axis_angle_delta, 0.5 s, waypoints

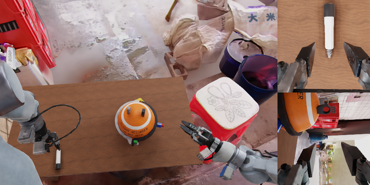R 357 -171 648, 65 76 -1, 0 1 100, 42. L 327 399 520, -26 -4 -96, -10 100 -1, 44. Camera 103 31 1381, 50 -4 -87, -8 -100 0

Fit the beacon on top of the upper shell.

right position: -0.1 0.0 -0.1; gripper: 4.3
left position: -1.2 0.1 -5.3; rotation: 0.66 -0.32 0.68 0.7; gripper: 3.3
